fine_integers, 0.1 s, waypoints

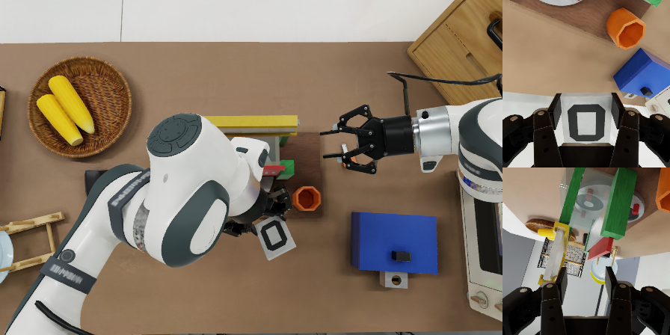R 618 -143 206, -2 90 -44, -96 -14 -24, 45. L 457 -17 210, -34 -35 -87, 44 -88 18, 60. Camera 484 11 870, 13 1 -99, -1 -100 -1
61755,-14305,20557,-17105,12627,8158,4491,45652,-1677,20952,27343,5763,-6014,5996

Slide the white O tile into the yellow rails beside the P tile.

57927,-13130,22496,-18236,10983,6912,4517,46795,142,25117,25778,5957,-7395,2016
